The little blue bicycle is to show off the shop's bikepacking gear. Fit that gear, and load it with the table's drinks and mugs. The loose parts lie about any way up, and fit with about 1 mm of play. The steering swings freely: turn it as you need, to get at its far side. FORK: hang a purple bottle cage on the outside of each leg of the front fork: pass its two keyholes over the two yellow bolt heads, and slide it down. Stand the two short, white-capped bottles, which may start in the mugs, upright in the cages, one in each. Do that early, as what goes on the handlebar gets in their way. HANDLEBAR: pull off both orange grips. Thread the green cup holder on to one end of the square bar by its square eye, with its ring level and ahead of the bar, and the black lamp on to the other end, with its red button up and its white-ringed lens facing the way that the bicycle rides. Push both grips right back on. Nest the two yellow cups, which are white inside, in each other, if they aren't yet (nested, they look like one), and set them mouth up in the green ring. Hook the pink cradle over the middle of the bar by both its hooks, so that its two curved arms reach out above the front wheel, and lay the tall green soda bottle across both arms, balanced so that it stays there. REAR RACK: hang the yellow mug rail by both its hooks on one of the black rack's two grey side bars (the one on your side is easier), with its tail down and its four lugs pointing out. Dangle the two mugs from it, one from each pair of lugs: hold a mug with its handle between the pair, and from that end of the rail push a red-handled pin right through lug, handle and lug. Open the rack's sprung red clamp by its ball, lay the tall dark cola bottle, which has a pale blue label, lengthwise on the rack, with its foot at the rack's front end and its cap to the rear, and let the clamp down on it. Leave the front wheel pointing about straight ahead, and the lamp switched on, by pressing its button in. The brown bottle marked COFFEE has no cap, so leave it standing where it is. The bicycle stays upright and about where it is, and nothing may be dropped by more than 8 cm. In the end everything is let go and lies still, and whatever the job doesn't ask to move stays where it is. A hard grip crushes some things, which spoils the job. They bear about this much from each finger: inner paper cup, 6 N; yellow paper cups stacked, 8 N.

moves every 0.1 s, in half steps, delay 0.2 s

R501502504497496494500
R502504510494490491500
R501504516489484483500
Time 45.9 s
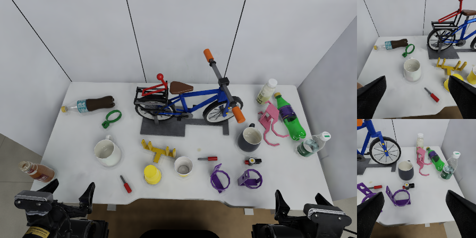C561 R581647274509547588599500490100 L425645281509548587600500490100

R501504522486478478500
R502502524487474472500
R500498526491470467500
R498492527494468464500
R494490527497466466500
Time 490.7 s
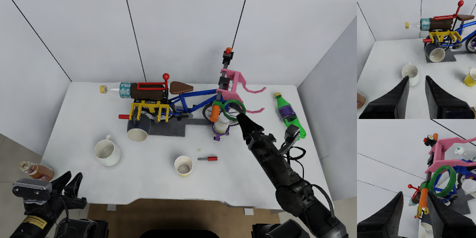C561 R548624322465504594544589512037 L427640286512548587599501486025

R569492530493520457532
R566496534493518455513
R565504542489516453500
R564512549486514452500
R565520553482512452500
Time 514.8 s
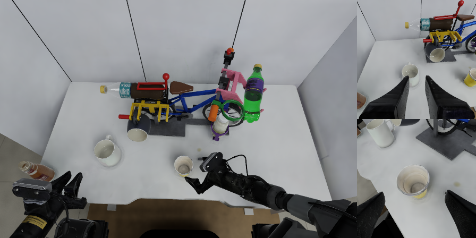C561 R514684303433560544566522572097 L427640286512548587599501486025

R479502507
R483500505
R486498502
R488496502
R488496500
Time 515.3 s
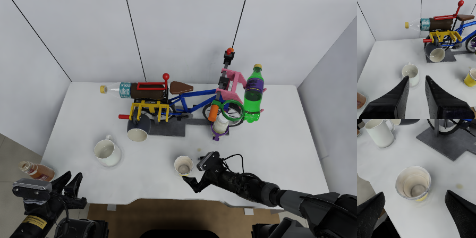C561 R512686304433560544566522572097 L427640286512548587599501486025

R488496500
R492496501
R496498501
hold
hold
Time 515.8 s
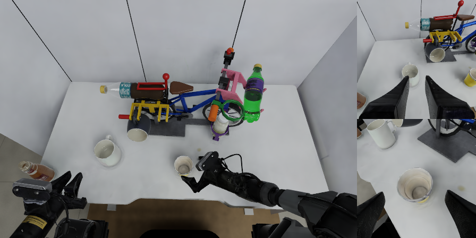C561 R511685304432559543565522573097 L427640286512548587599501486025

hold
hold
R493506505500500500487
R485512508500500500487
R480516513502500500494
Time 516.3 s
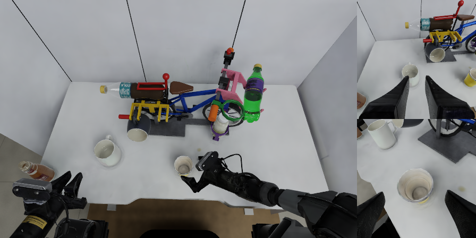C561 R510685304431559543565522573094 L427640286512548587599501486025

R476518516
R478518516
R480516513
R483512511
R489506508
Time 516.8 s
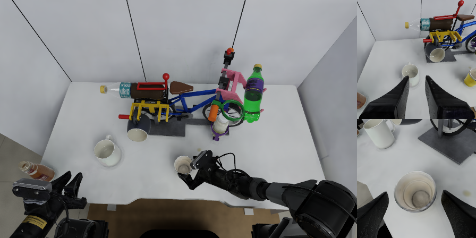C561 R506689306432559543565522573085 L427640286512548587599501486025

R491506507
R489506506
R489508506502500500500
R487508508
R491506507
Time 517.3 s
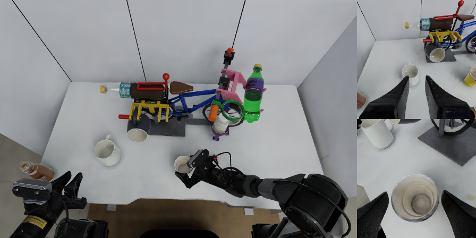C561 R504691308432559544565521573085 L427640286512548587599501486025

R495504505
hold
hold
hold
hold
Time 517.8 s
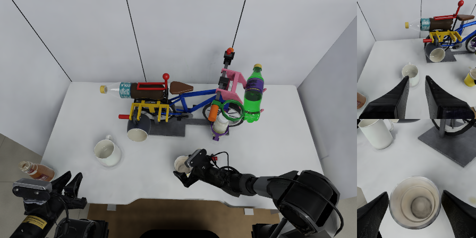C561 R502693309432559544565521573085 L427640286512548587599501486025

R500498500500500500492
R500498500500500500492
hold
hold
hold
hold
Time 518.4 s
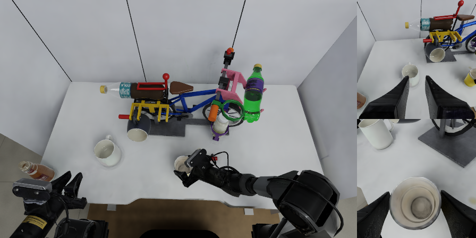C561 R502692309432558544565521573077 L427640286512548587599501486025

R500500498500500500494
R500500498500500500494
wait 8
R502500500500500500505
R502500500500500500505
hold
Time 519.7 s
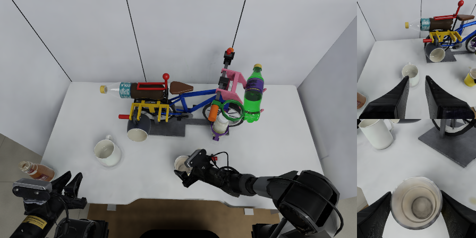C561 R502692309432558544565521573074 L427640286512548587599501486025

hold
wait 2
R500500500500500500494
R500500500500500500494
hold
hold
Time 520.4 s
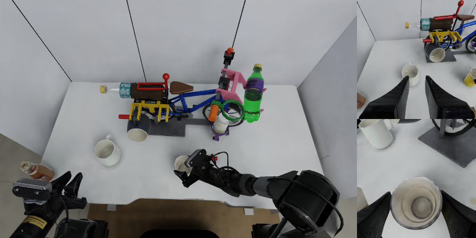C561 R502692309432558544565521573072 L427640286512548587599501486025

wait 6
R500488500
R500474500
R500462500
R498456500
R496450503
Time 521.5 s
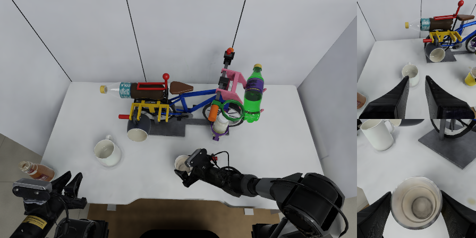C561 R503689309432558544565521573072 L427640286512548587599501486025

R494448503
R496466503
R496482503
R496492503
R494492503
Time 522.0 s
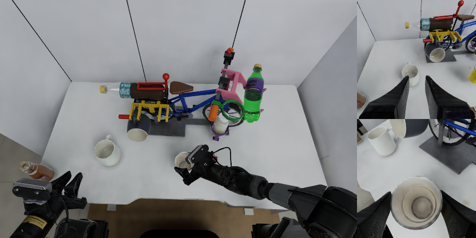C561 R503682309432559544566521572072 L427640286512548587599501486025

R494492503
R494492503
R496496503
hold
hold
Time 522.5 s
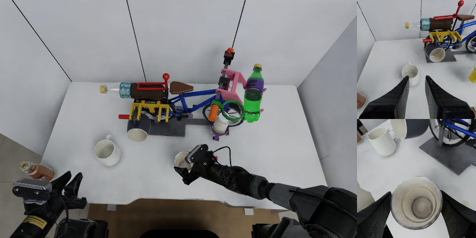C561 R502681309432558544565521573072 L427640286512548587599501486025

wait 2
R495480507502502500500
R488460514504506499500
R496430515504512497500
R508412513502518498500
R536398509497528496500
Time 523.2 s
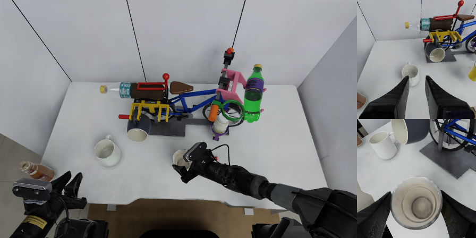C561 R501677310433558546566519573072 L427640286512548587599501486025

R555394503493534497500
R575398500491538497500
R587404497490538498500
R590408496490538498500
R590410494490536498500
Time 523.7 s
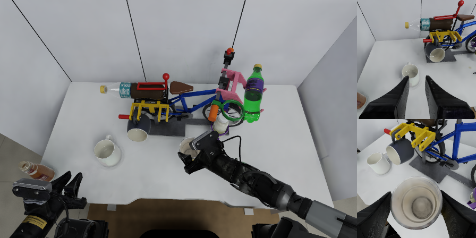C561 R511652312446559560581517556072 L427640286512548587599501486025

R585408497492532501500
R579404498494528503500
R564404506499522504500
R552408512503516504500
R540416520505514503500
